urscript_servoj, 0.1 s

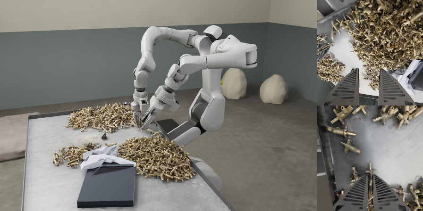R joints 21 1 -125 -82 75 -61 32, 459 -17 28, 0 -13 -99, 100 -2 0, 11. L joints -49 86 140 -113 69 -50 -8, 521 264 162, 41 -37 -83, 33 91 -24, 56. Camera 963 1684 804, -32 -88 -34, -94 35 0
servoj([0.3624, 0.0092, -2.1888, -1.4343, 1.3006, -1.0720, 0.5621]) # right
rq_move(231) # right
servoj([-0.8627, 1.4923, 2.4467, -1.9775, 1.2015, -0.8795, -0.1338]) # left
rq_move(137) # left

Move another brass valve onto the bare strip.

servoj([0.3597, 0.0066, -2.1885, -1.4392, 1.3034, -1.0710, 0.5568]) # right
rq_move(255) # right
servoj([-0.8865, 1.5304, 2.4459, -1.9822, 1.2167, -0.9073, -0.1214]) # left
rq_move(135) # left
